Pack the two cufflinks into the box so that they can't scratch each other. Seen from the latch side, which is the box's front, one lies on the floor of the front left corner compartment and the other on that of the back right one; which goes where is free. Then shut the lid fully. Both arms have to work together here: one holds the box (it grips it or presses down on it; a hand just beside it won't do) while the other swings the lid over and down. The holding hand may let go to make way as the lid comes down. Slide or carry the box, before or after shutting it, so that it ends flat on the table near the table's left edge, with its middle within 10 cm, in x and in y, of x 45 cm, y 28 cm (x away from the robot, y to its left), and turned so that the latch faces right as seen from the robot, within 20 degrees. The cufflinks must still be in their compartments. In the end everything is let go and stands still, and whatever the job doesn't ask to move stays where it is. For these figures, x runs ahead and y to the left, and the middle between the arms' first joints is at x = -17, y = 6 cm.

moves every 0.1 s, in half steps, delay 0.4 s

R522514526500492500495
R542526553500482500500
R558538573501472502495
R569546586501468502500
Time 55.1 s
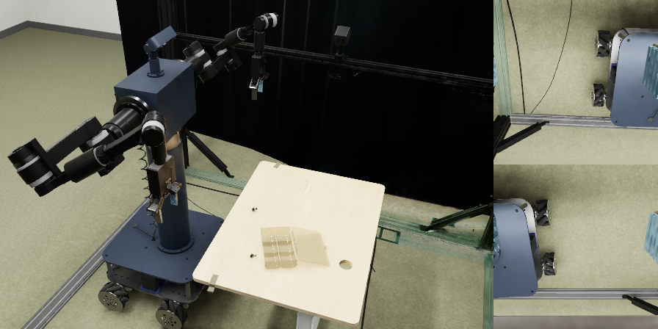C535 R437755538500600501461501408086 L514754753498600498468497405085

R573548591500468500495
R573548591500468500500
R572548593499468503494
R572548593499468503500
R572548593501466502494
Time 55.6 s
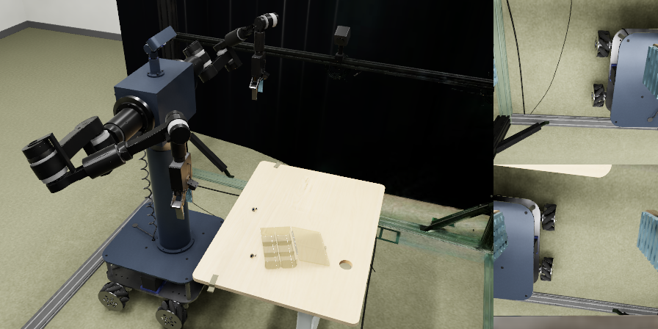C535 R452763554501600501479501402079 L514754753498600498468497405085

R571548591500466500500
R570548594500468500495
R573548595501468502500
R572548593499468503495
R570548594498468501500
